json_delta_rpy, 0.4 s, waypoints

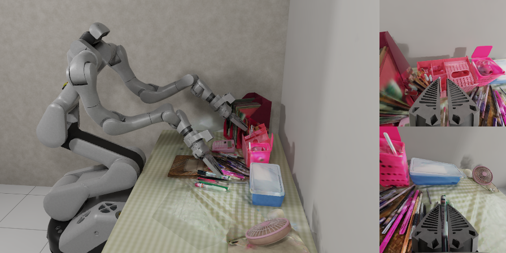R 613 -170 63, 64 -39 -67, -30 -92 25, 18. L 742 194 167, 77 -8 -64, -11 -99 -1, 21. Camera 634 -1767 880, -9 93 -34, 99 10 0

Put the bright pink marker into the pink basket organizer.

{"right": {"position": {"x": 51.8, "y": -14.8, "z": 60.0}, "rotation": {"roll": 12.2, "pitch": -4.1, "yaw": 6.9}, "grip": 0.00}, "left": {"position": {"x": -93.4, "y": -69.8, "z": -10.0}, "rotation": {"roll": 0.3, "pitch": 4.0, "yaw": -6.0}, "grip": 0.19}}
